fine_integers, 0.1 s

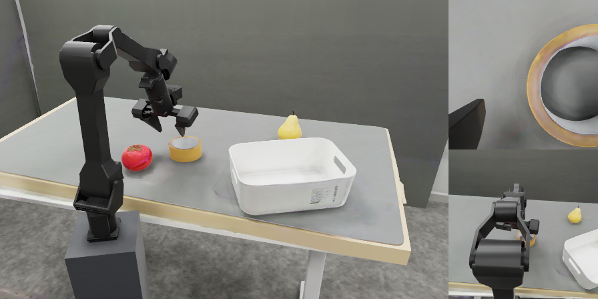R 157 329 79, 19 29 -94, 85 -53 1, 72. Camera 167 -671 545, 13 87 -47, 99 -15 0
15667,32874,7886,-25726,-14218,-4713,7224

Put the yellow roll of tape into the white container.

15590,33294,6846,-25741,-14224,-4692,6359
